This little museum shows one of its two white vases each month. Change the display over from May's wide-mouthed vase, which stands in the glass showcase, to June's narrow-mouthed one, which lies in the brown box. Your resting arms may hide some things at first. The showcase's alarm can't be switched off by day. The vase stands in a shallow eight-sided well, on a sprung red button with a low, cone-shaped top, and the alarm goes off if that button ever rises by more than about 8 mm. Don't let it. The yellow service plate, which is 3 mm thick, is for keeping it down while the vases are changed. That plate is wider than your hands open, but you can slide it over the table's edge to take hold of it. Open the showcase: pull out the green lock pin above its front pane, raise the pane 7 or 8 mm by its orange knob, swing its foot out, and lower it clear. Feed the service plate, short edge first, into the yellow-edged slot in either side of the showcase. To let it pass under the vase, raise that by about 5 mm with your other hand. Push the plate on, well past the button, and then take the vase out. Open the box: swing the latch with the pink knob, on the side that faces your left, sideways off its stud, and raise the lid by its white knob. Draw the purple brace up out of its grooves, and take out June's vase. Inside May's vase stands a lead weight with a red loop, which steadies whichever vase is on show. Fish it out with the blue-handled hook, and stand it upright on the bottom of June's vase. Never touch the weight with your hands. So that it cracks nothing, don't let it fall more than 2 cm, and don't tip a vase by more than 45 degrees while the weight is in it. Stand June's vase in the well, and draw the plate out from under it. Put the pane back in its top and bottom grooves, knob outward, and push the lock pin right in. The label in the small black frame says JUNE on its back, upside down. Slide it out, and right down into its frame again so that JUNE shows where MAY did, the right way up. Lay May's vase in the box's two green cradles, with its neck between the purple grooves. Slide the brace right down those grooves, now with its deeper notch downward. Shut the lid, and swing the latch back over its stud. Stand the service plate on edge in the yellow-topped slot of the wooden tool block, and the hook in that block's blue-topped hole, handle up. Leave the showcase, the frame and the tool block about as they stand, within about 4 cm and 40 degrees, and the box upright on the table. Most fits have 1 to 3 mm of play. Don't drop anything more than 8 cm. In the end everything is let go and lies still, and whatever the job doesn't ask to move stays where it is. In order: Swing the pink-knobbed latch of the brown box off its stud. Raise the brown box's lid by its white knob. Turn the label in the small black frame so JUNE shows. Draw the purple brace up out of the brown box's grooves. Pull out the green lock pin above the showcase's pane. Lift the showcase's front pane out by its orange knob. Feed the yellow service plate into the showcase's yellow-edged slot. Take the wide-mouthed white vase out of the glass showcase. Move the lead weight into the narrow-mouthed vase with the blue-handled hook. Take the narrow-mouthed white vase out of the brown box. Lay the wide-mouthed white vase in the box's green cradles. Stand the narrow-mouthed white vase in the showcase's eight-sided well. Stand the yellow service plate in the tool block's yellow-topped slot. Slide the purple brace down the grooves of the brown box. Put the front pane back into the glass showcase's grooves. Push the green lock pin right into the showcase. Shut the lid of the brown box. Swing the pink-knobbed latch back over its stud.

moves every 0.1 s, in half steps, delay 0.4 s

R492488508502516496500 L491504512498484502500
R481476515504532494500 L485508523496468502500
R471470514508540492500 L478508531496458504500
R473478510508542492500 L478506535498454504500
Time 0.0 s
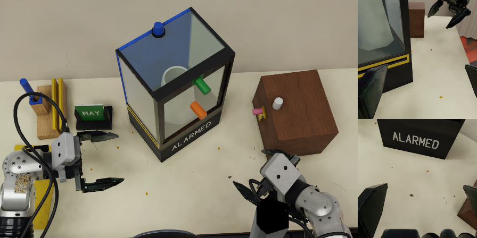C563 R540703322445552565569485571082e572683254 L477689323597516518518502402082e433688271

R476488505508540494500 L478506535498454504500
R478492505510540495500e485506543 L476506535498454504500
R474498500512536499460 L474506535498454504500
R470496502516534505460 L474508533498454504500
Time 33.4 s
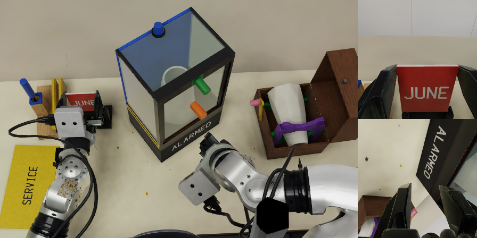C563 R523690335487582555432452556029e564643294 L455690363497501600600500503059e440693274

R583488525479542487500 L514494501
R585494527479540487500 L510492501
R584498529479540489500 L508494500
R559500519486526493500 L504496500
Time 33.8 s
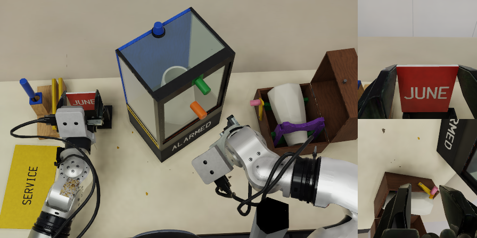C563 R536686337507589546443466574029e565640293 L455690364497500600600501503059e441694274

R559504521486526493500
R561510522486526493500
R563510524486528495500
R555514519488522497500
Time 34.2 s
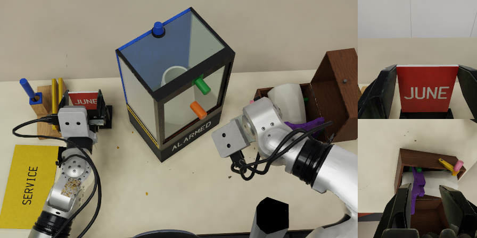C563 R550684341523592532459479589029e564639293 L456690364498499600600502502059e441693274

R547514517490518497500
R541514512490514497500e485498511
R533512510492512500500e485496509
R530510508494510500500
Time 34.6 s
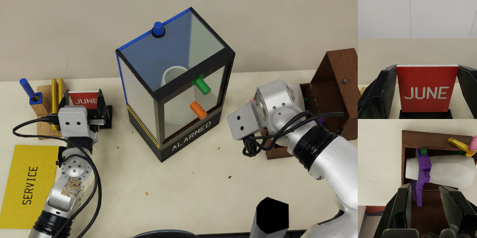C563 R559685344530593522471487595029e562640295 L456690364499499600600502501059e441693274

R526510507496510500500
R524508507496508500500
R522506507496508500500
R522506505496508500500
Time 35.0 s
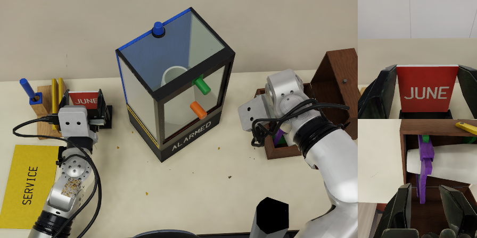C563 R565688346533593514478493597029e560641297 L456690364499499600600502501059e441693274

R520504505498508500500
R516502501498506500500
R510500501e494492502
R508500498e496490500
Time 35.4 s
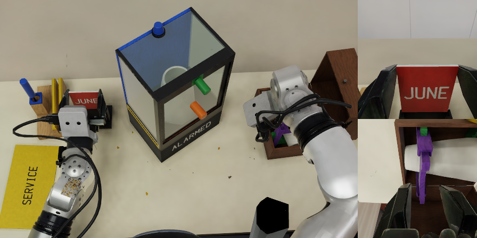C563 R567689348533594512481495598029e559642299 L456690364499499600600502501059e441693274

R506500500
R508500498
R508498500
R506498500
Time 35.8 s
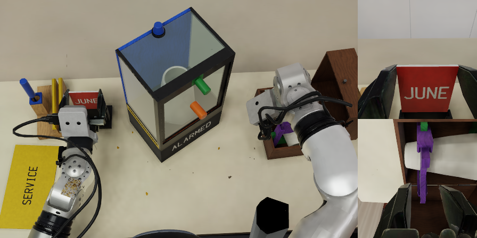C563 R569690348534594509482496598029e558642299 L456690364499499600600502501059e441693274

R504498500
hold
hold
hold
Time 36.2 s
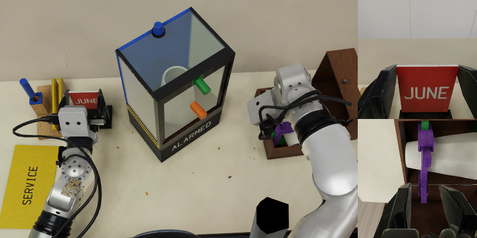C563 R569690347534594509483497599029e557642299 L456690364499499600600502501059e441693274

hold
R506522502 L502504498
R514544503 L502508498
R520560503 L502508498
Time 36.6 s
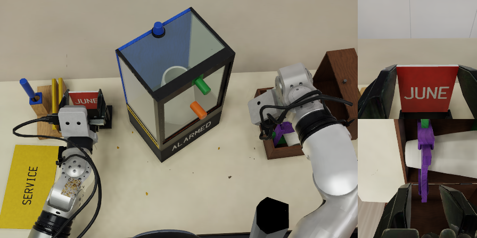C563 R570690347534594509484496599029e558642299 L456690364499499600600502501059e441693274

R518560503 L502510498
R510538505 L500512498
R504516502 L500510498
R502504500500500500470 L500512500
R500504498498500500470 L500514500
